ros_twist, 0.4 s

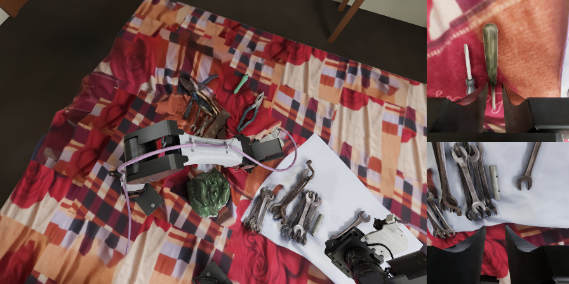R 323 -305 157, 46 4 -89, 8 -100 -1, 28. L 360 27 15, 40 -5 -91, -14 -99 -1, 21. Camera 155 4 756, 21 22 -95, 73 -68 0

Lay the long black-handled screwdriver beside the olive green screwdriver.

right_twist: {linear: {x: 0.000, y: 0.000, z: 0.000}, angular: {x: 0.00, y: 0.00, z: 0.00}}
right_gripper: {position: 0.028}
left_twist: {linear: {x: 0.007, y: 0.001, z: 0.089}, angular: {x: 0.00, y: 0.00, z: 0.01}}
left_gripper: {position: 0.021}
